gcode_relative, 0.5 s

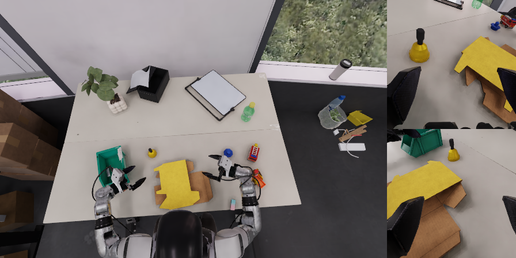R 310 -103 110, 36 89 -29, 91 -41 -11, 84. L 279 217 102, 60 -71 -36, -67 -70 27, 84. Camera 69 -32 1002, 43 -1 -90, -2 -100 0

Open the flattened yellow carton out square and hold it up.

T1 G91 G1 X4.3 Y26.6 Z-38.0 A-10.1 B-4.1 C10.2 S83.6
